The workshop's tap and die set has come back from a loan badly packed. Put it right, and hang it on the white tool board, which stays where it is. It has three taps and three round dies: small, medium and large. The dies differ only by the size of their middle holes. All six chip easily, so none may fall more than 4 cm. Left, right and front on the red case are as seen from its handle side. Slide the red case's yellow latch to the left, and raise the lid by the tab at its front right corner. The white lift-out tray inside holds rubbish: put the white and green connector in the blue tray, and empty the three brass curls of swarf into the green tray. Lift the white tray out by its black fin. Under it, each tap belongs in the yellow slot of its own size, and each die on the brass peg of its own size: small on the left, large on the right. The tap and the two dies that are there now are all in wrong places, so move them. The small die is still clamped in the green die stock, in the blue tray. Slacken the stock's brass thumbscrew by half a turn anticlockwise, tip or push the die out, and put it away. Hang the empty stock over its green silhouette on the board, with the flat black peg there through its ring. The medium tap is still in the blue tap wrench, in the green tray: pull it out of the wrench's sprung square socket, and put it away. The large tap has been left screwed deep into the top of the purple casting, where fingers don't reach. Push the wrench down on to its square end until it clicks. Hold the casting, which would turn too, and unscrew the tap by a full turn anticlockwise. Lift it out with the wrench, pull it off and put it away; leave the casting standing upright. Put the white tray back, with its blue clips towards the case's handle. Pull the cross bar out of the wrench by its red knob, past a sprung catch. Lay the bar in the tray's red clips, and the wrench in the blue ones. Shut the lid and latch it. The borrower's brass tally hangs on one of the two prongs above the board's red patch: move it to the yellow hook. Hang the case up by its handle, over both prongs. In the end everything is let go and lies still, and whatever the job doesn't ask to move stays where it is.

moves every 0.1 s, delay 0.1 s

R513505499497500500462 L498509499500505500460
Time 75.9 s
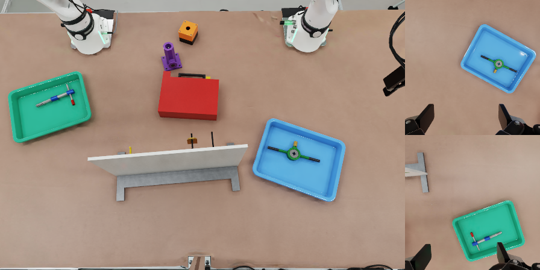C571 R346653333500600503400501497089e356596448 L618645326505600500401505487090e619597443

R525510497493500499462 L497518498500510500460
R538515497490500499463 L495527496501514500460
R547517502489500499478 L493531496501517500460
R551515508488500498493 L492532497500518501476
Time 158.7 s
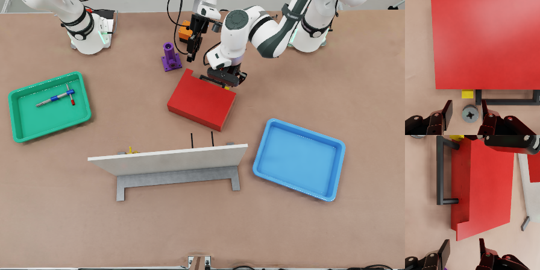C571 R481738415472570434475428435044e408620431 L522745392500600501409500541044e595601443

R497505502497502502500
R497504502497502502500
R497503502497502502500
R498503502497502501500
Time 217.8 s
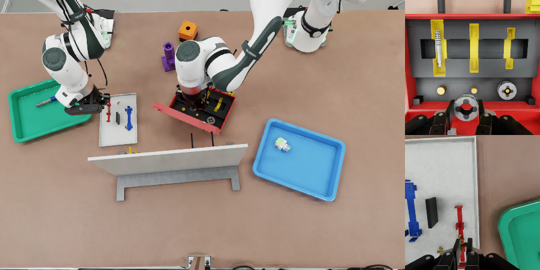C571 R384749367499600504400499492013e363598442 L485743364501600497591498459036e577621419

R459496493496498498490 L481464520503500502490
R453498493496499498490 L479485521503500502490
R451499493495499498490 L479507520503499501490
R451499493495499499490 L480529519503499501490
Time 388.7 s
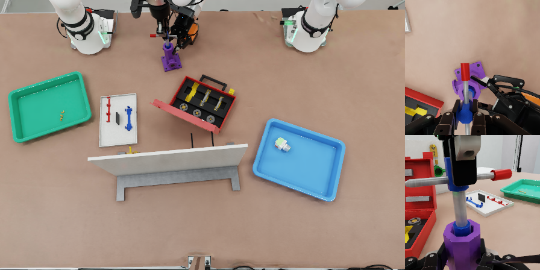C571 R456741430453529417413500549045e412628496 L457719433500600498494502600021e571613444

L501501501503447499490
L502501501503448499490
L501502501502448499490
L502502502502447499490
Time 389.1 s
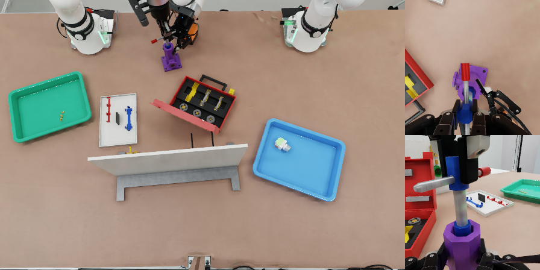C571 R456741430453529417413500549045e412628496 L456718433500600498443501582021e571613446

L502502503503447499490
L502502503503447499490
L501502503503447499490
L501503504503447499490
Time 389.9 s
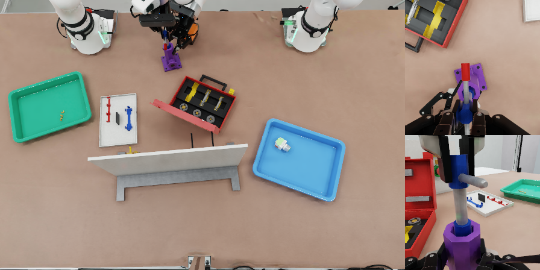C571 R456741430453529417413500549045e412628496 L457718432500600498401500486021e570613450

L500503505503447500490
L499504505503448500490
L499504505503463500490
L499504505503479500490
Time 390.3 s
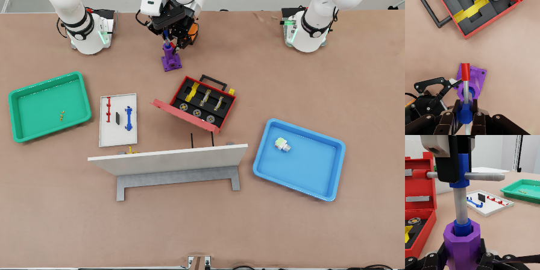C571 R456741430453529417413500549045e412628496 L457718432500600498420499439021e570613451

L498504505503490500490
L498504504503495500490
L498504504503497500490
L498504504503498500490
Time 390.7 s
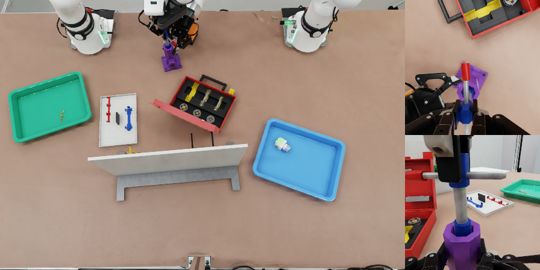C571 R456741430453529417413500549045e412628496 L457718432500600497425499434021e570613452

L498504504503498500490
L498504504503498500490
L498504504503498500521
L498504504503498500521
L498504504503498500521
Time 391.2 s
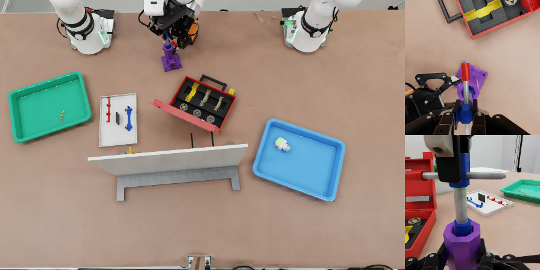C571 R456741430453529417413500549045e412628496 L457718432500600498425499434029e570613452

L498504505503498500513
L498503504
L498501503
L497499501
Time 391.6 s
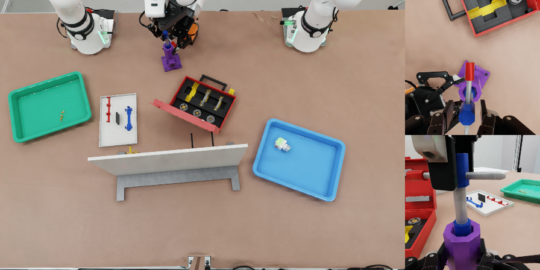C571 R456741430453529417413500549045e412628496 L458719433501600500426501432042e569613452

L497498500
L498498499
L498498499
L498498499
L499492499500502500500
L499486499
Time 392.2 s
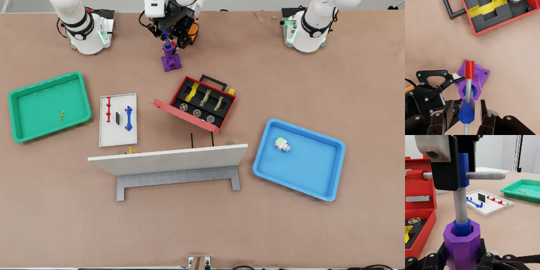C571 R456741430453529417413500549045e412628496 L457719433500600500426500432042e569613452

L501481499
L504478499501503499500
L507482500501522498500
L509487500500542498500
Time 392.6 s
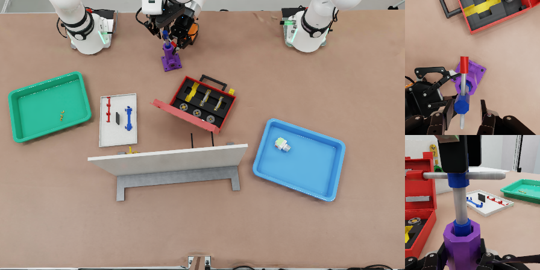C571 R456741430453529417413500549045e412628496 L455715433499600500422499437042e569613452

L510491500500556498500
L511493500500562498500
L511493498499564498500
L512494497498566498500
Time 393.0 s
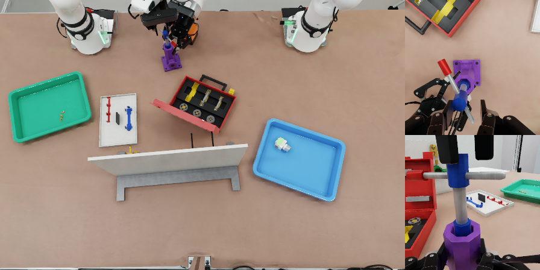C571 R456741430453529417413500549045e412628496 L454714434498600502400498493042e569613451

L512494496497566498500
L511494497497566498500
L511495497497566498500
L511496497497567498500
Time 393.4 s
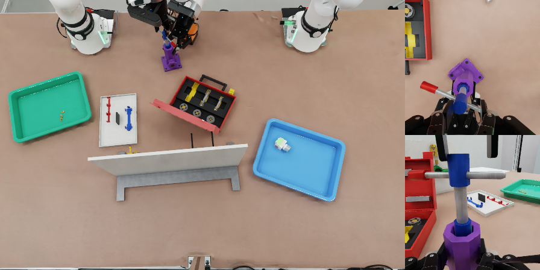C571 R456741430453529417413500549045e412628496 L454714434498600503418497558042e570613448

L511496497497567498500
L511497497497567499500
L511498497497567499500
L512500497497567499500
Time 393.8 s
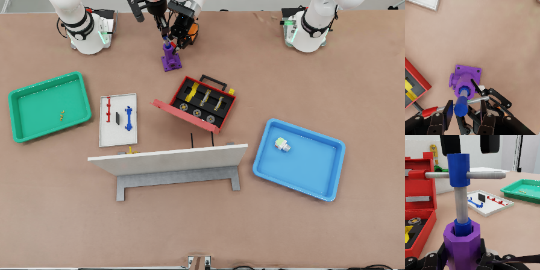C571 R456741430453529417413500549045e412628496 L454713434499600503475497597042e571613446

L511500497497566499500
L510500497497566499500
L509500497497567499500
L509501498497567499500
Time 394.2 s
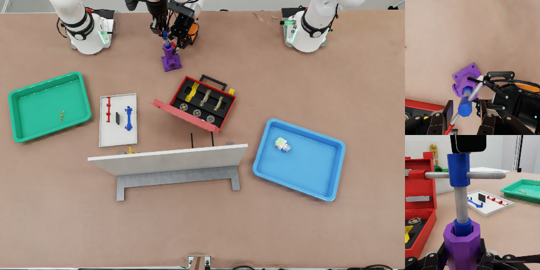C571 R456741430453529417413500549045e412628496 L455712433499600503543498590042e572613444

L508502498497547499500
L508502498497527499500
L507502498497512499500
L507502498497506499500
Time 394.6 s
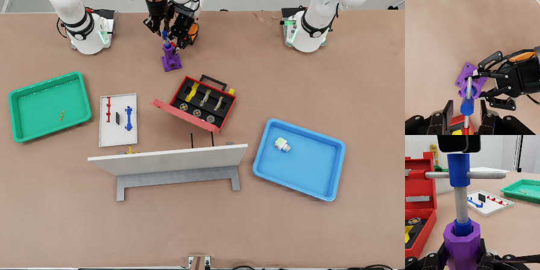C571 R456741430453529417413500549045e412628496 L455712433499600502573499568042e573613442

L507502498497504499500
L507502498497503499500
L506501498498502499500
L505500499
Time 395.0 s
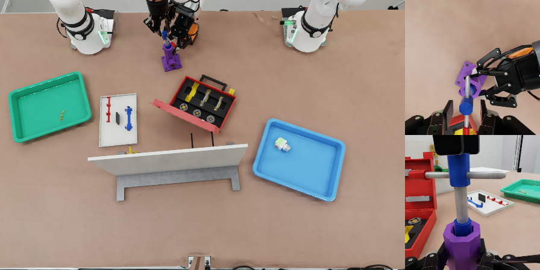C571 R456741430453529417413500549045e412628496 L456713433500600501575500566042e573613442

L503499499
L502498499
L502498500
L502498500
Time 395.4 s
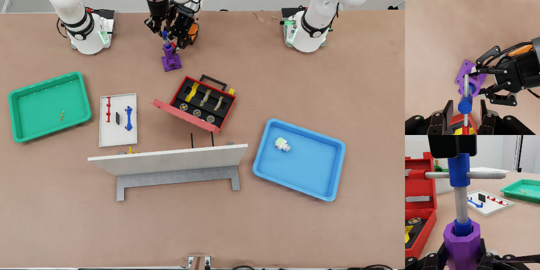C571 R456741430453529417413500549045e412628496 L457713433500600500575500566042e573613442

L502498500
L502498500
L502498500
L502498500
L502498500
L502498500
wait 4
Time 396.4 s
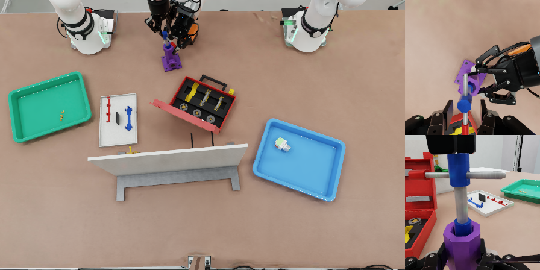C571 R456741430453529417413500549045e412628496 L457712433500600500576500566042e574612442

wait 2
L498505499501501499500
L498509499501502498500
L497512498501503498500
L495512499502503498500
L493514499502503499500
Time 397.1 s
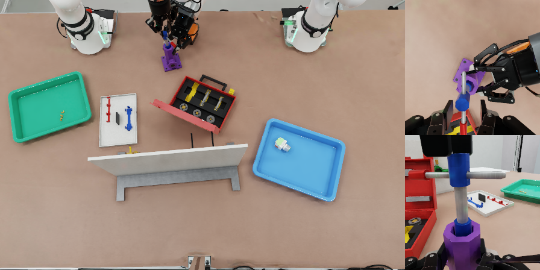C571 R456741430453529417413500549045e412628496 L458713433502600500576499565042e573612442

L492516499
L492517499
L491518499
L491516500
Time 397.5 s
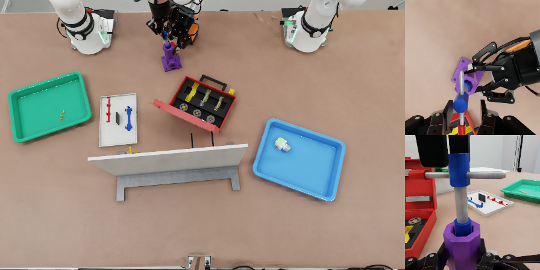C571 R456741430453529417413500549045e412628496 L459715433503600501576497565042e573613442

L490513500
L489511499
L488509499
L488509499
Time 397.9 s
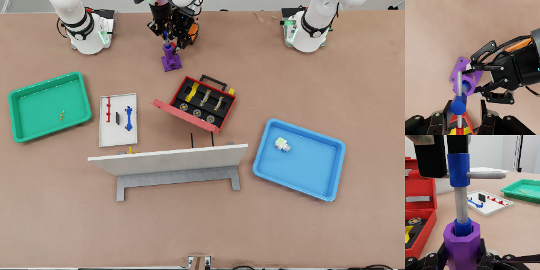C571 R456741430453529417413500549045e412628496 L459717433504600501576497565042e572614441

L489508499
L491506499
L493502499500500500460
L494499499500500500460
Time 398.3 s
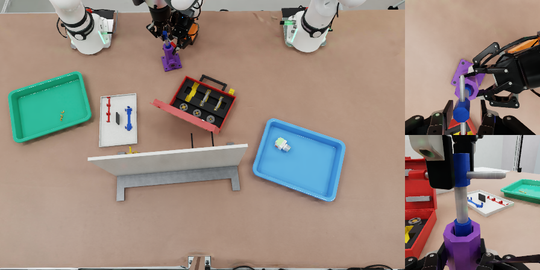C571 R456741430453529417413500549045e412628496 L458720432503600501577497564041e571615440

L496497500500500500460
L499497502500500500477
L500497502500500500479
L500497502500500500479
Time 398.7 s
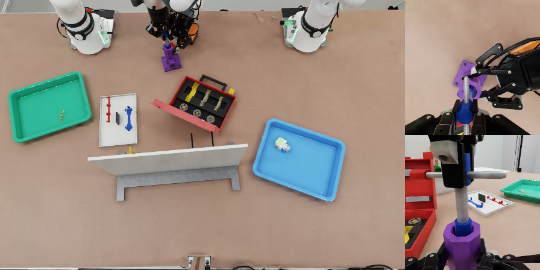C571 R456741430453529417413500549045e412628496 L456719432502600501577497563021e570615440

L500497502500500500479
L500498501
L501498501
L501498501
L501498501
L501498501
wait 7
L502498501499500501490
L503497502498500502490
L503497502498483502490
L503497501498467502490
L503497501498454502490
L503497501499448502490
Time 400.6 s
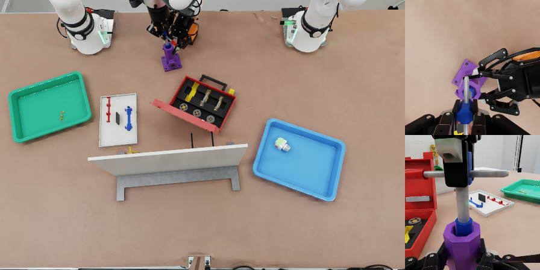C571 R456741430453529417413500549045e412628496 L456719433502600500559499580021e570615441

L503498500499445502490
L503498500500444502490
L503498500500444502490
L503498500500444502490
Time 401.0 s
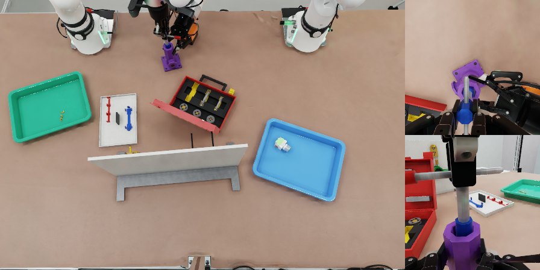C571 R456741430453529417413500549045e412628496 L456719433502600500507500600021e570615444

L503498499500444502490
L503498499500444502490
L503499499500444502490
L503499499500444502490
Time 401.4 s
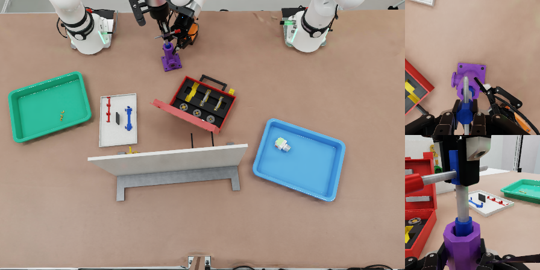C571 R456741430453529417413500549045e412628496 L456719433502600499452501588021e569614446

L502499499501444502490
L502499499501444502490
L503500499501444501490
L503502499501444501490
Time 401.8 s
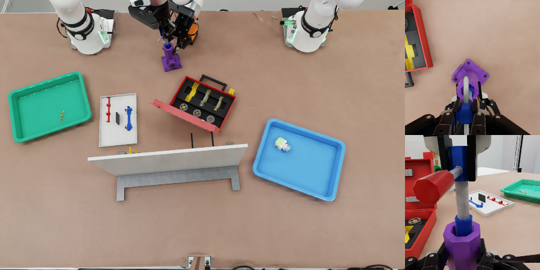C571 R456741430453529417413500549045e412628496 L456718433501600500412501547021e569614448

L503503499500444501490
L503504499501444500490
L503504499501444500490
L503504499501444501490
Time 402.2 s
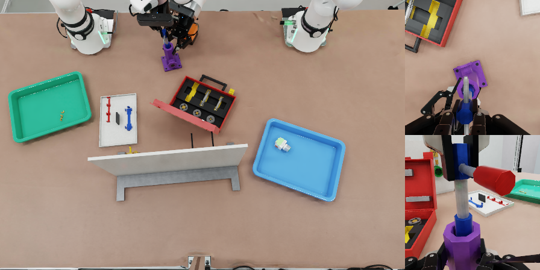C571 R456741430453529417413500549045e412628496 L456718433501600500400501491021e569614450

L502503498501445500490
L503504498500445500490
L503504498501461500490
L503504498501477500490
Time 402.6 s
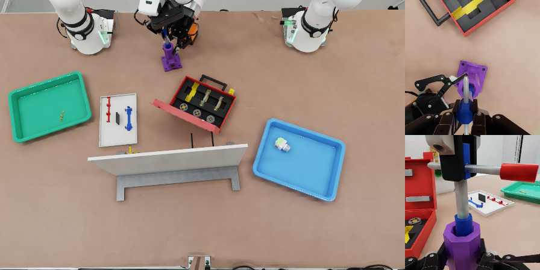C571 R456741430453529417413500549045e412628496 L456718433501600500419500442021e569614452

L503504498501489501490
L502504498501494501490
L502504498501496501490
L502504498501497501490
